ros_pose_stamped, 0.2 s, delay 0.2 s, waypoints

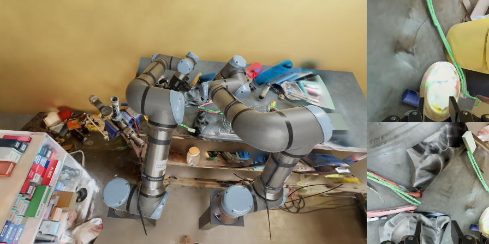R 569 -125 148, 1 39 -92, -44 83 35, 39. L 609 120 64, -41 51 -75, -48 58 66, 35. Camera -167 -18 1088, 51 1 -86, 6 -100 2
right_pose: {position: {x: 0.5688, y: -0.1251, z: 0.1482}, orientation: {x: -0.222, y: 0.954, z: 0.193, w: 0.049}}
right_gripper: {position: 0.0394}
left_pose: {position: {x: 0.6092, y: 0.1196, z: 0.0642}, orientation: {x: 0.318, y: -0.881, z: -0.332, w: 0.114}}
left_gripper: {position: 0.0345}

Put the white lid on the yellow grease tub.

right_pose: {position: {x: 0.5788, y: -0.2208, z: 0.1389}, orientation: {x: -0.512, y: 0.854, z: 0.082, w: 0.042}}
right_gripper: {position: 0.0390}
left_pose: {position: {x: 0.5956, y: 0.1049, z: 0.0434}, orientation: {x: 0.157, y: -0.896, z: -0.410, w: 0.071}}
left_gripper: {position: 0.0342}
